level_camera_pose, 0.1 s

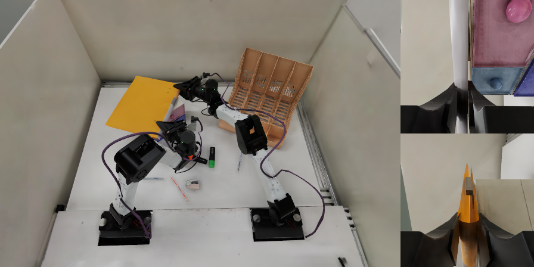R -102 795 752, -84 1 54, 1 100 -1, 20. L -163 796 539, -60 0 80, -1 100 0, 13. Camera 969, 1 85 52, 100 -1 0
R475699438416501554501600499020 L459699385440500580499600500013

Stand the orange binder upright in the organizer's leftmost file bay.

R482690438421505561510599506000 L464693387447497585506600507000
